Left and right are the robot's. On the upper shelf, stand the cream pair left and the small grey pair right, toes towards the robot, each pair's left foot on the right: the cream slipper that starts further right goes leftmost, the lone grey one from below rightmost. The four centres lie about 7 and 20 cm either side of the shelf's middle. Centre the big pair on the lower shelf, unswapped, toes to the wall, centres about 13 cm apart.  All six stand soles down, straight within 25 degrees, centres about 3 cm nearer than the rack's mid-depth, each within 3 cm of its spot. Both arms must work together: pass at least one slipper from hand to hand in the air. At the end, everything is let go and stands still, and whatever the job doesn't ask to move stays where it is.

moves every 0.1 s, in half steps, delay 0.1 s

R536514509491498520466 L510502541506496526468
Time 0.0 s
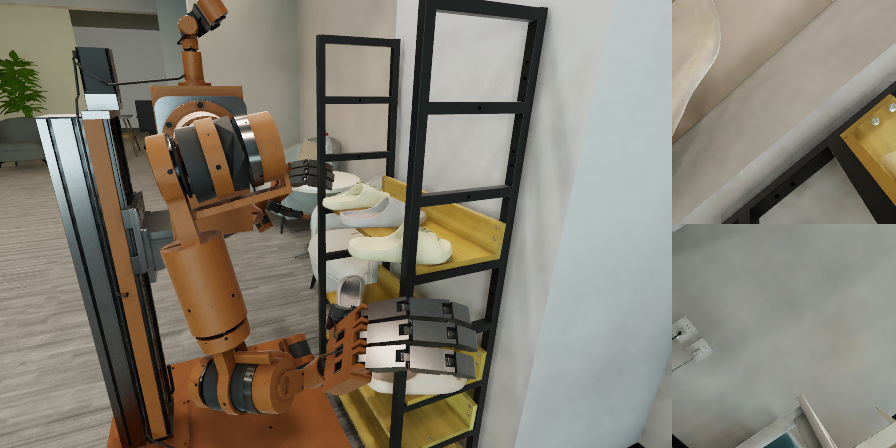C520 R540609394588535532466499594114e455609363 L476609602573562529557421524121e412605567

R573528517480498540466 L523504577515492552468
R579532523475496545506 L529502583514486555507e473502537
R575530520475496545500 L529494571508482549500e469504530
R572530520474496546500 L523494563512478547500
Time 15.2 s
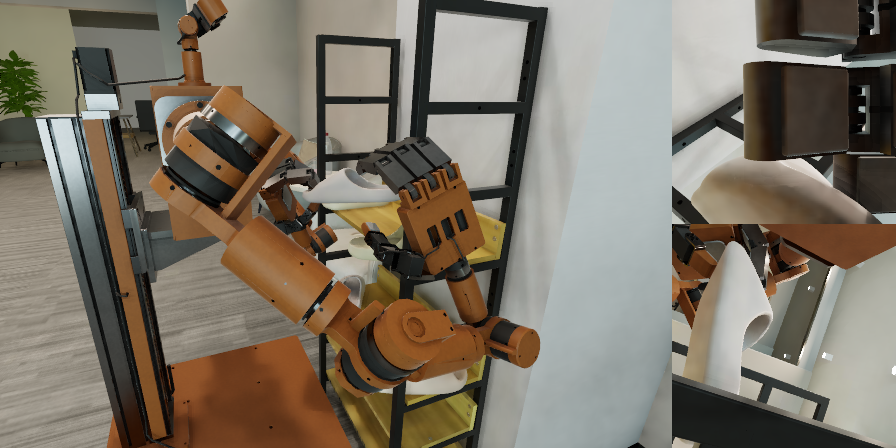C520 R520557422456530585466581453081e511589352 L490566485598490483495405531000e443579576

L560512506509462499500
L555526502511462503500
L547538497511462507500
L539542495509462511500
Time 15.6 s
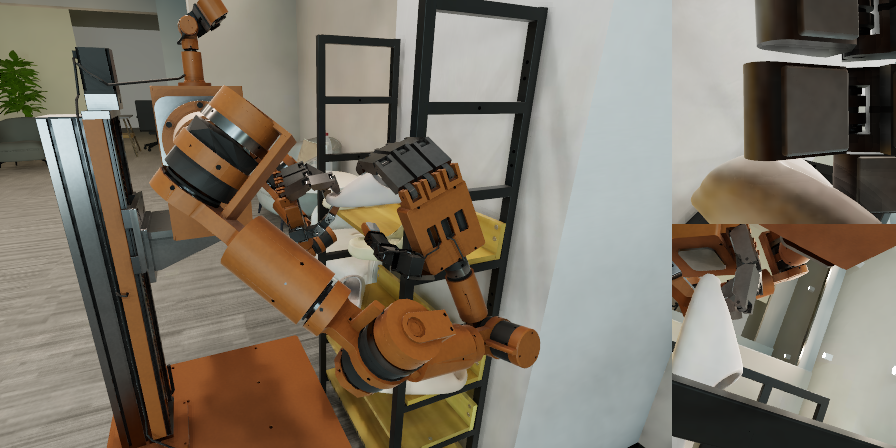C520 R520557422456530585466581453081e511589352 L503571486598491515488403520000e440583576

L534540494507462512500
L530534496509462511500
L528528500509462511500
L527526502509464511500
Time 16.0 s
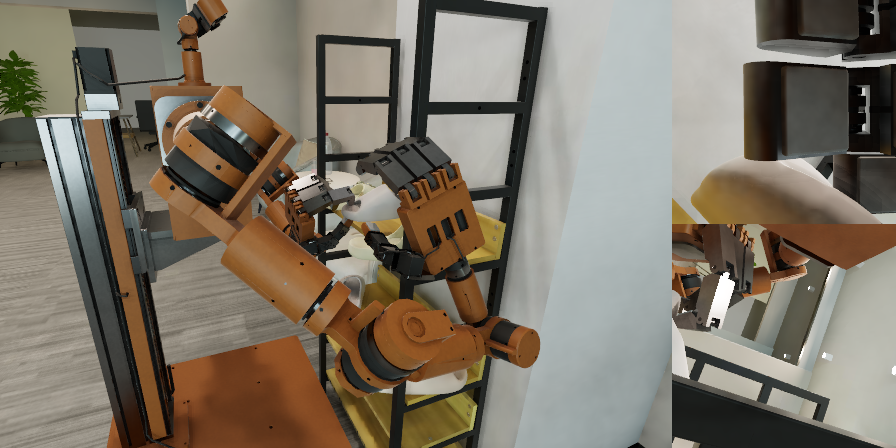C520 R520557422456530585466582453081e511589352 L510577486592496540491401512000e435587574

L523524503508464509500
L521540504504480507500e480522466
L521556504e492512456
L513546502
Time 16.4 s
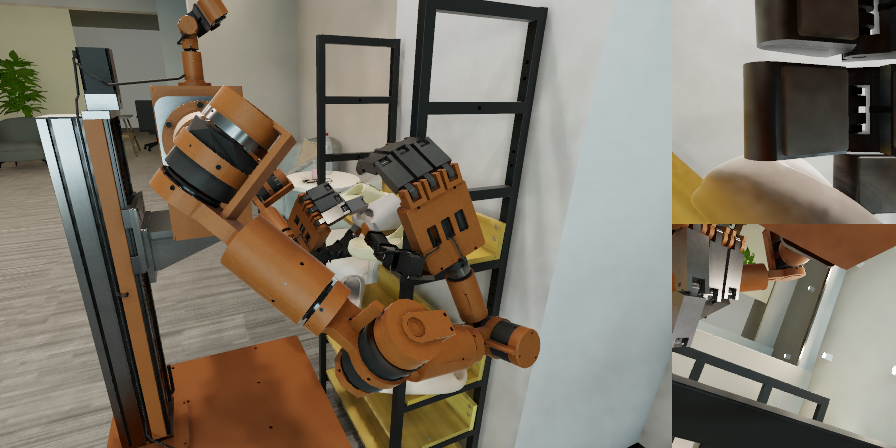C520 R520557422456530585466582453081e511589352 L516585488582501557496400507000e431592569

L507538500
L500522496
L498514497
L497504495
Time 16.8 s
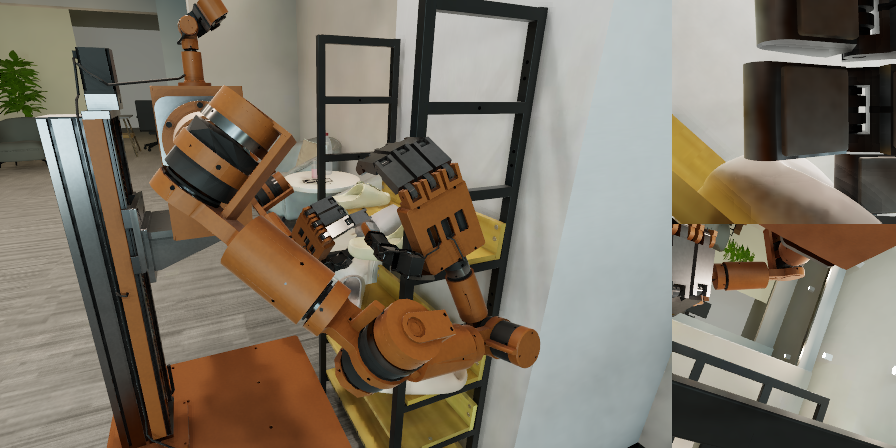C520 R520557422456530585466582453081e511589352 L518592489582500558495400507000e431592562

L498498497
L498498497
L498500497
L497498495
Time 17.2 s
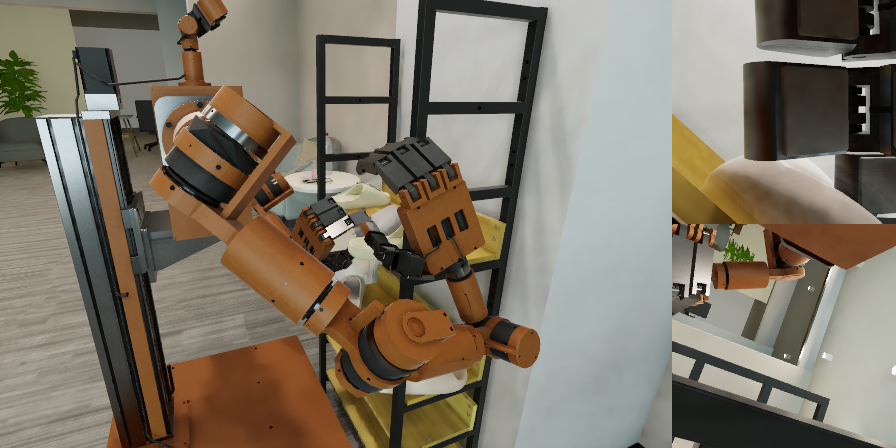C520 R520557422456530585466582453081e511589352 L518592489581500558495400507000e431592562

hold
hold
hold
hold
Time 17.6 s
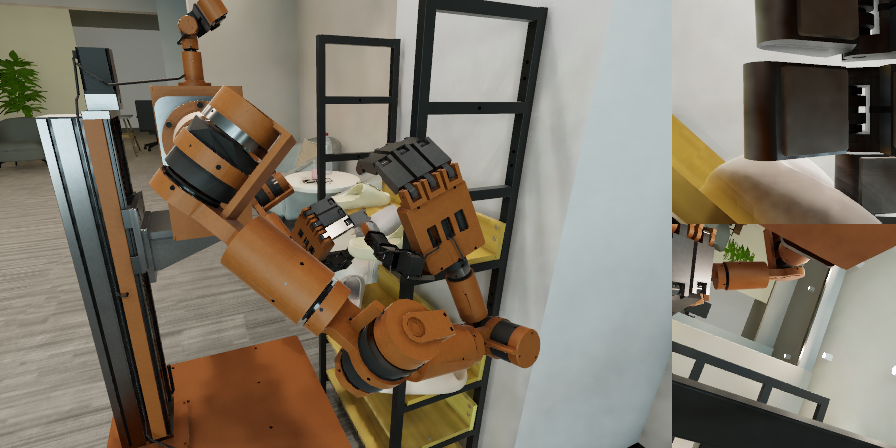C520 R520557422456530585466582453081e511589352 L517592489582500558495400507000e431592562

L500500500500500500528
L500500500500500500528
L500500500500500500510
hold
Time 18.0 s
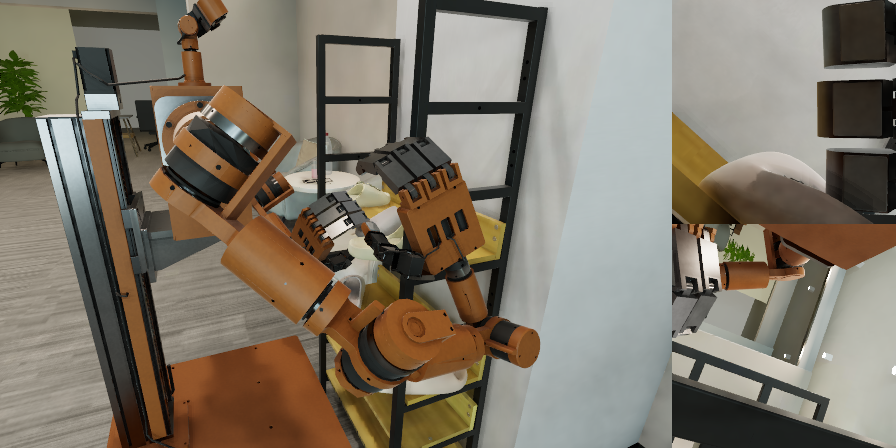C520 R520557422456530585466582453081e511589352 L517592488582500557495400507027e431592562

hold
hold
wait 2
L497502499499500498518
L492504498500500500518
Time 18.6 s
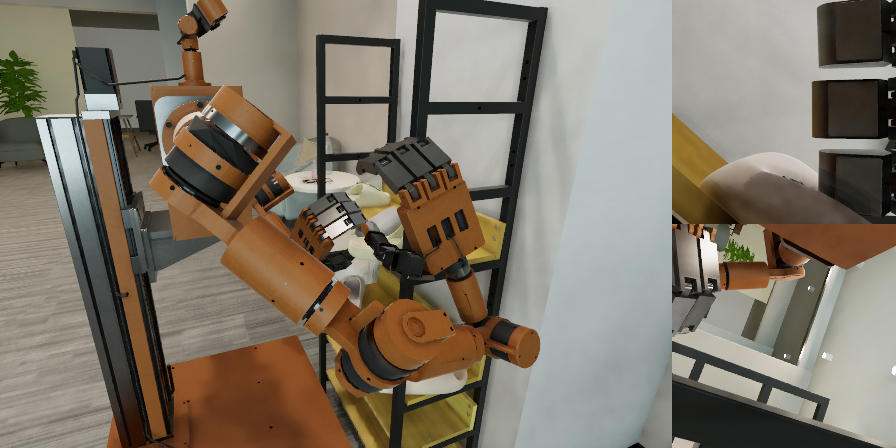C520 R520557422456530585466582453081e511589352 L517593488582499558495400507042e431592561

L483504491500500500520
L477504488500500500516
L463508485500500500518
L452506478500500500513
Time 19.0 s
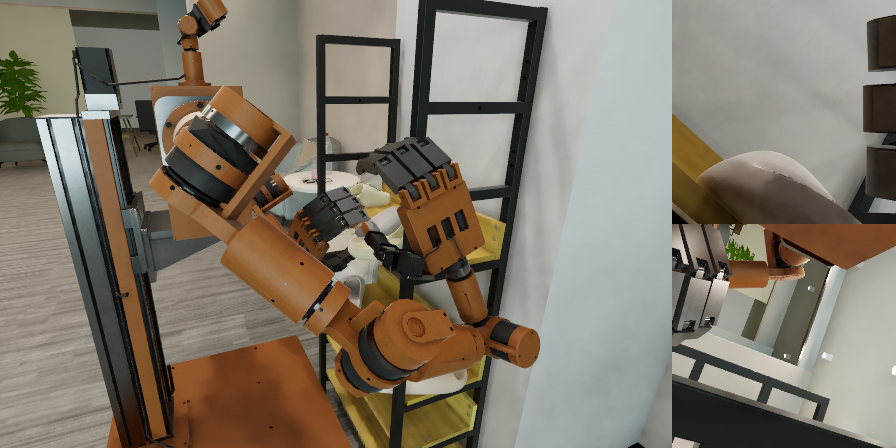C520 R520557422456530585466582453081e511589352 L513593486582500557495400507069e429593561

L445504474500500500508
L441504475
L458502523491482508486e439530511
L478502573484464516487e421534517
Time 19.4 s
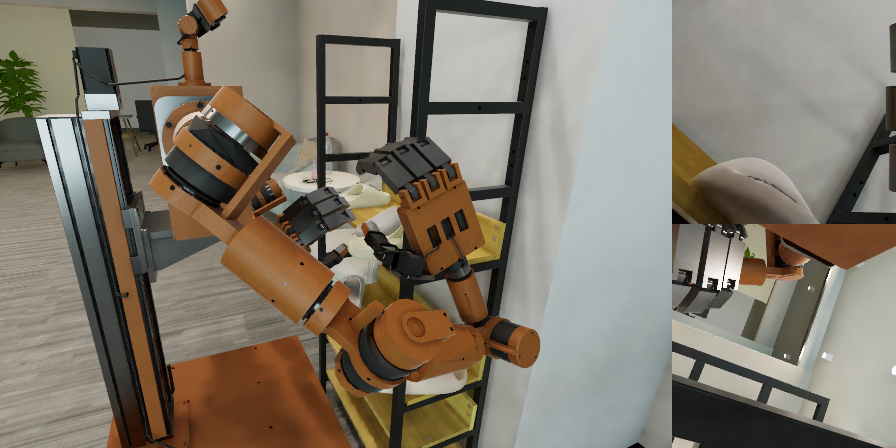C520 R520557422456530585466582453081e511589352 L501594483579502561496400509064e420598562

L485502595482458520500
L484502594482460520500
L483500596480460521500
L480498596480460521500
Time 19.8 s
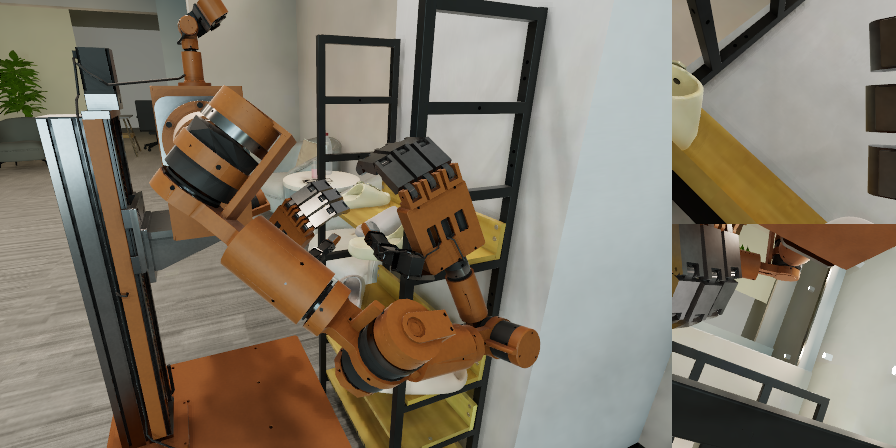C520 R520557422456530585466582453081e511589352 L498593501558519579504402521067e407603565

L478498599481460523500
L477494598483462522500
L476494600483462522500
L474496604482460525500e427506478
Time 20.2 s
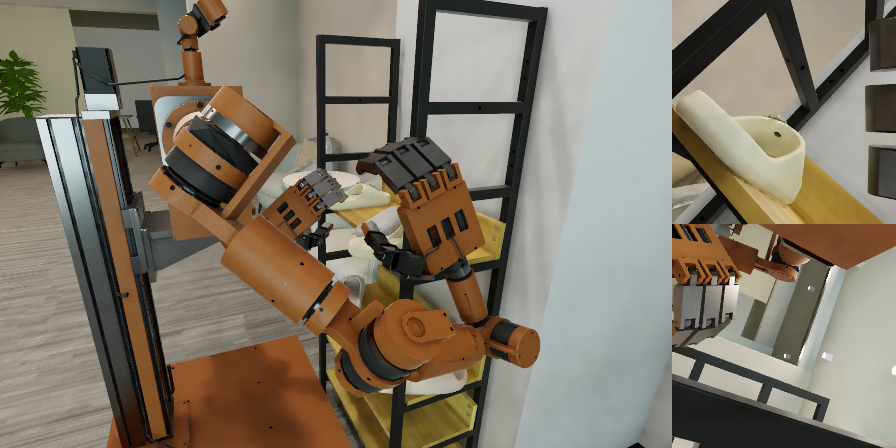C520 R520557422456530585466582453081e511589352 L493591523528537589510407535067e393605564

L473496602482462525500e428504473
L471496603483464522500
L484500559489480513500
L496500512495496503500
